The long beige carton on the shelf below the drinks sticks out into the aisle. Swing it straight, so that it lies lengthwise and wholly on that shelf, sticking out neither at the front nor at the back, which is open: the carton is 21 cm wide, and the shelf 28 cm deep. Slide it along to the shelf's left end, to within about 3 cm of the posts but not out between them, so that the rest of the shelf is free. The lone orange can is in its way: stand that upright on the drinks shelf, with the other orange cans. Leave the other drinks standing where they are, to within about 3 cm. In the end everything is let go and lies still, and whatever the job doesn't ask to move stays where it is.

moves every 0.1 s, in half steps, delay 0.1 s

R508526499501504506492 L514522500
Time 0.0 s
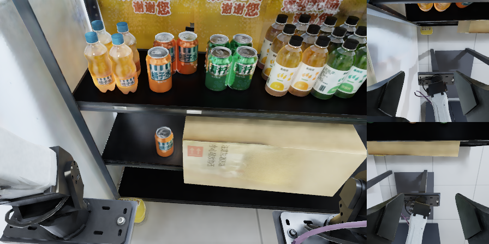C548 R583530320503587549600500494087 L447530329504587548600499494087

R516550500504510512492 L527542502501500504500
R528590498509516521481 L549574501503500506500
R533606501518518526486 L559586504509496509500
R536622509526520529476 L564600509516490510500
R537624519532518530484 L563604519521486509500
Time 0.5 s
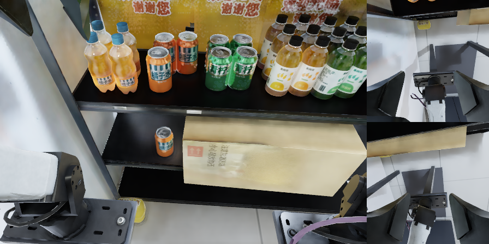C548 R589551316498589545596514476061 L458548326504591542599502486087

R540626527536518529475 L559598528525482509500
R543624530540516527484 L555590533527480506500
R543622530542518524475 L556584537529478504500
R546624528542518524484 L557584534531478502500
R548626528542520524477 L565592531531480502500
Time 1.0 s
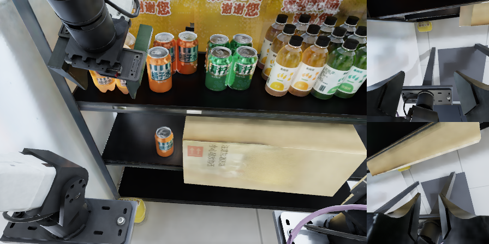C548 R595583314489581557582540459021 L471573325497588546598511486087

R550628525544520522486 L571600530533480501500
R550624523545522518486 L575606532532480499500
R551618521546524514500 L577610532534478497500
R553610521546524508500 L581608531537478493500
R553602521547522503500 L585606530541480488500
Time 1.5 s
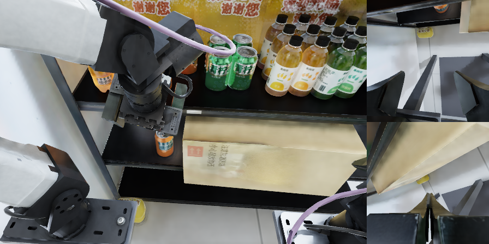C548 R600614313485568572560564452000 L483600324489584554597520488087

R553596521546522500500 L589606530544482484500
R549592519544522498500 L593606527544482482500
R545588520544522496500 L595604527545484477500
R547586520544524496500 L596602525547486473500
R554586523548524493500 L598602524548490467500
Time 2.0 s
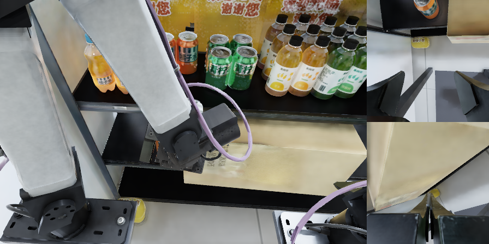C548 R603638313492553585545578456000 L495627323486574566597524494087

R554588525550524493500 L604598524550492465500
R545574530552516495500 L615598524553496460500
R537560535550510497500 L616598522553498458500
R529530534544504496500 L606590519553502462500
R518510530538500499500 L594578521552502466500
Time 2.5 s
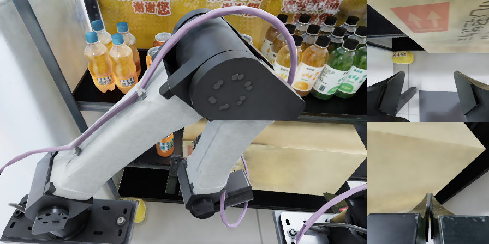C548 R610659317504533594541585468000 L512654322498558582599512494087

R507490521529496502500 L574550526545502473500
R502482516523494503500 L555528529537500479500
R493480511517494504500 L528502526529498488500
R487484510513494506500 L513492518522496495500
R483488508511494507500 L502488512514496500500
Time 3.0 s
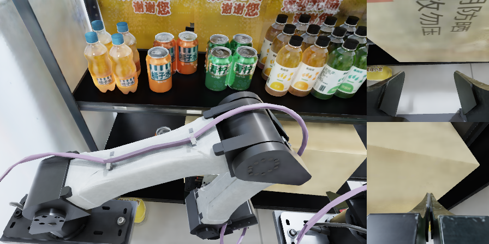C548 R614659318507525597543586474000 L523663325507543590600500493087

R481490507511494509500 L497492508512498502500
R483492506509494507500 L495494507511498505500
R488494504505496505500 L493496505509498505500
R494496503 L490500503507498507500
L492500501505500505500
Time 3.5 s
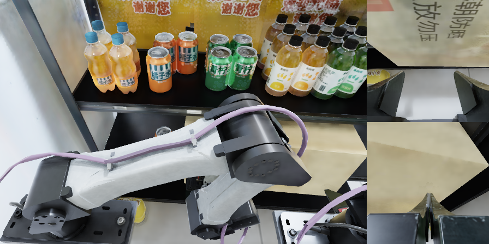C548 R612657319503521598542589480000 L523661326506539592600499494087

L494502501
L494502499
hold
hold
hold
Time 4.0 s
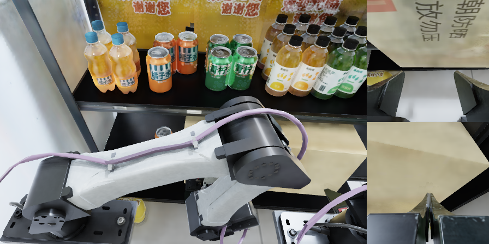C548 R611657319503521598541589480000 L522661326505537593600501494087

hold
hold
hold
hold
R504502514504494501500 L502502512
R504504530511490505500 L502504526
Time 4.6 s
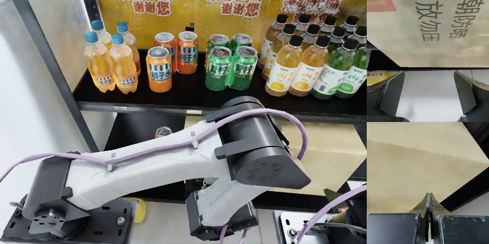C548 R611657319503521598541589480000 L522661326506537593600501493087

R502504544511484509500 L502504540
R495502549512484512500 L505504550
R498496555506486511500 L512502559
R508494559501488508500 L521502560
R510494569495490509500 L527500565497504494500
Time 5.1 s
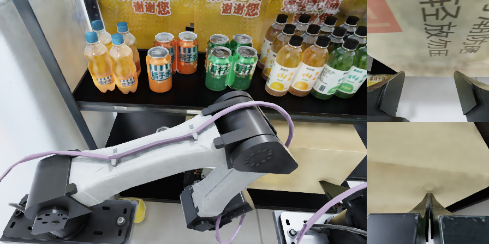C548 R612658329490516598536592489000 L521662334503537593600504495087

R513498575491494509500 L528498571499504494500
R519500576489500510500 L529496577499502492500
R527498577489502508500 L531496576499504492500
R537498574492506503500 L532494572499504490500
R541496573494508499500 L532492570499504490500
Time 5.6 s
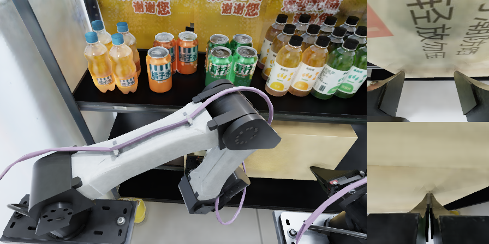C548 R609659342478519596527595487000 L522664345502538592600506496087

R543494565495510497500 L531490562501502490500
R545492558495512495500 L528490555501502490500
R543492546497514492500 L527490545501504490500
R542492539499514490500 L523490537500504488500
R543490532500512488500 L522492529500502488500
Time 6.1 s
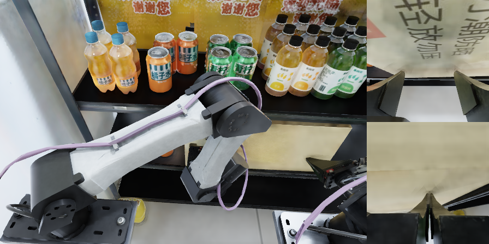C548 R609660349476521595521596484000 L523664352502539592600507496087

R542490528502512484500 L522490525500502488500
R542490524502512484500 L521490523502502488500
R542490524502512484500 L521490523502502488500
R531490504502510488500 L520492499498502488500
R522492481501510492500 L517494475496500488500
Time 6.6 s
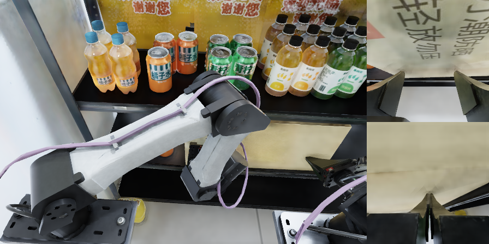C548 R609660350476522595520596483000 L523664353502539592600507495087

R515490462502510500500 L500496456494500489500
R513490446503512504500 L478498445491498491500
R531490447503512508500 L446502445483500496500
R542490458503510510500 L423500458479500497500
R570492478504508512500 L416496478475502495500
